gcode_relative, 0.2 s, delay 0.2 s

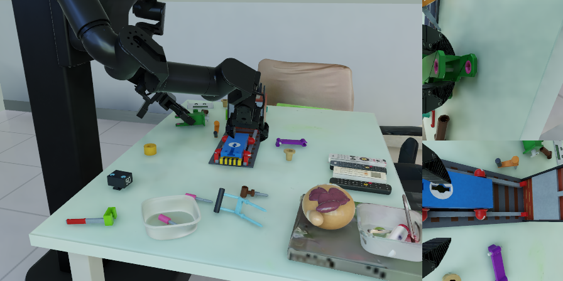R 419 87 85, -10 66 -75, 100 7 -7, 81. L 125 371 21, 68 28 -68, -38 93 0, 36. Camera 648 -1114 556, -26 89 -37, 96 28 0

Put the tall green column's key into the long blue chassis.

T1 G91 G1 X0.0 Y0.0 Z0.0 A0.0 B0.0 C0.0 S81.9
T2 G91 G1 X0.0 Y1.2 Z1.4 A0.0 B0.0 C0.0 S0.0
